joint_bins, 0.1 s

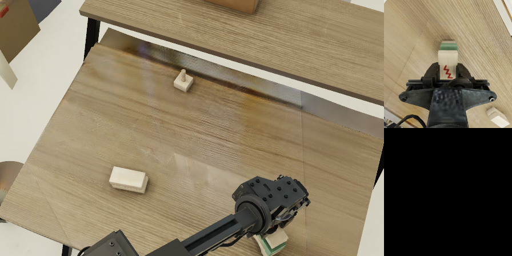R joints -32 4 26 3 60 -83, 245 -146 89, 1 0 -100, -77 64 -1, 29. Camera 4 -102 847, 42 16 -89, 36 -93 0

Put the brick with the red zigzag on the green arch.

128 129 128 128 129 128 72
